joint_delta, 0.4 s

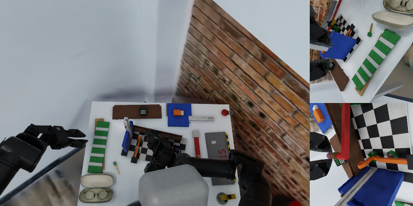R joints -46 -29 86 -119 84 21 75, 424 51 130, 67 24 -71, 16 88 44, 13. L joints -75 102 -81 -119 -124 -34 50, 351 350 225, 20 -56 -80, 85 51 -15, 24. Camera 75 47 1248, 41 -1 -91, 1 -100 2

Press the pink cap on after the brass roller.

R515517512500546524533487 L500500500500500500500501
